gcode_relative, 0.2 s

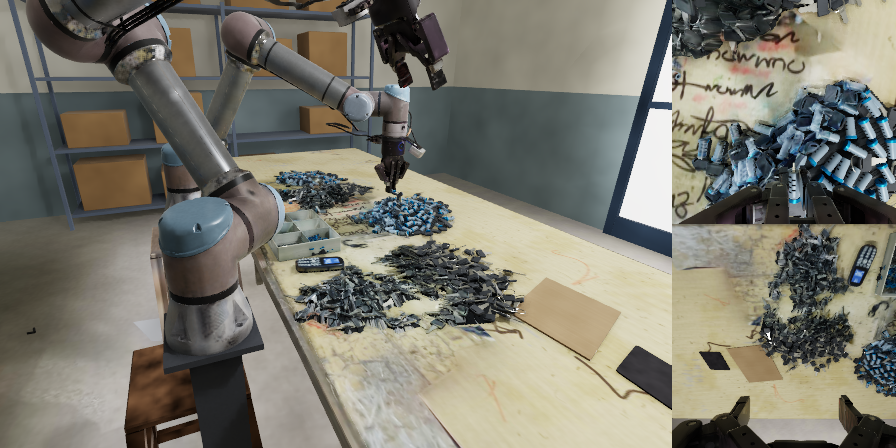R 375 -395 425, 47 0 -88, 1 100 0, 87. L 623 103 89, 0 0 -100, 98 19 0, 13. Camera -13 -960 447, 36 86 -37, 92 -38 0

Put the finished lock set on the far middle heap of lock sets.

T2 G91 G1 X0.1 Y0.2 Z-2.9 A0.0 B0.0 C0.0 S0.3
